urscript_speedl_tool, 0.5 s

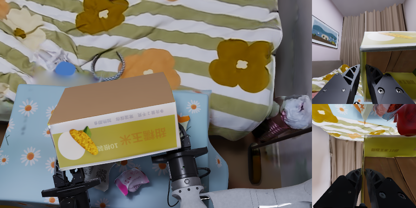R 48 795 225, -17 15 97, -99 0 -17, 8. L -237 767 141, -20 -35 91, 98 -1 21, 9. Camera 1037, 0 94 34, 100 0 0

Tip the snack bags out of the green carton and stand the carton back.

speedl(in_tool([-0.074, 0.011, 0.023, 0.05, 0.22, 0.02]), a=5) # right
rq_move(255) # right
speedl(in_tool([0.053, -0.007, 0.083, -0.05, -0.23, -0.01]), a=5) # left
rq_move(255) # left
